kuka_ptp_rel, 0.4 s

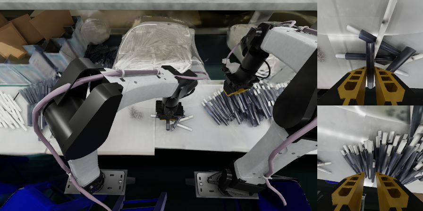R joints -10 110 88 -73 2 -23, 338 -292 99, -8 -2 -100, 24 -97 0, 23. L joints -47 113 78 -56 1 -46, 244 -28 36, -2 1 -100, 0 -100 -1, 13. Camera 11 2 573, 48 2 -88, 2 -100 -1

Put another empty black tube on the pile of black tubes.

R: PTP_REL {A1 7.44, A2 -2.26, A3 -3.13, A4 1.20, A5 -0.96, A6 13.59}
R: GRIP(21.4)
L: PTP_REL {A1 2.00, A2 -4.44, A3 2.02, A4 -6.91, A5 -0.14, A6 1.87}
L: GRIP(0.0)
